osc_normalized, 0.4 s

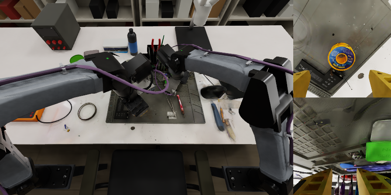R 448 -162 25, 40 -29 -87, 49 87 -7, 29. L 271 52 88, 10 -15 -98, -78 -63 1, 75. Camera 61 -3 542, 46 2 -89, 1 -100 -1

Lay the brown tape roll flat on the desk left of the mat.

[0.010, -0.010, -0.030, 0.020, -0.019, 0.001, 0.35, 0.001, -0.019, -0.070, 0.008, 0.002, -0.003, -0.63]
